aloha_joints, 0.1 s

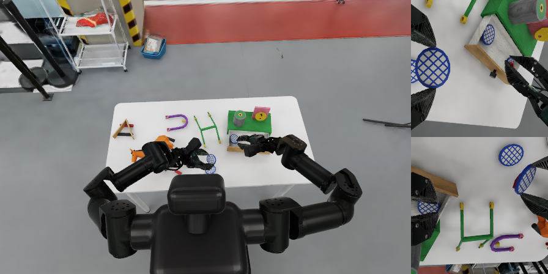R joints -40 -72 60 -106 2 -2 31, 484 -216 131, 43 54 -72, 77 20 61, 14. L joints -40 38 -59 -115 51 51 -8, 397 -62 105, 22 -72 -66, -91 -39 13, 62. Camera -96 -15 1280, 47 -2 -88, -3 -100 0
[-0.693, 0.663, -1.023, -2.007, 0.885, 0.884, -0.140, 0.65, -0.693, -1.263, 1.052, -1.858, 0.039, -0.042, 0.545, 0.15]

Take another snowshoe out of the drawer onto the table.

[-0.731, 0.526, -1.031, -1.978, 0.938, 1.066, 0.000, 0.22, -0.739, -1.246, 1.047, -1.834, 0.036, 0.036, 0.659, 0.13]
